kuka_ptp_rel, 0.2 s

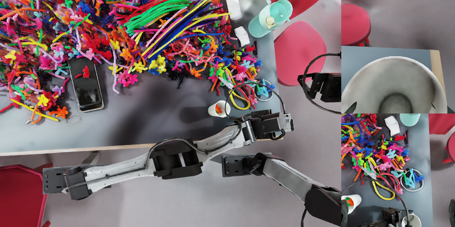R joints -13 76 99 -85 -7 -12, 269 -349 325, 49 1 -87, 2 -100 -1, 98. L joints -76 160 141 -16 8 5, 157 -389 53, 7 -82 -57, -100 -9 0, 55. Camera 148 189 854, 7 -23 -97, -4 -97 23

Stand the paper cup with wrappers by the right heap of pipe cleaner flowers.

L: PTP_REL {A1 0.11, A2 -0.22, A3 -0.16, A4 0.56, A5 -0.24, A6 -0.09}
L: GRIP(54.4)
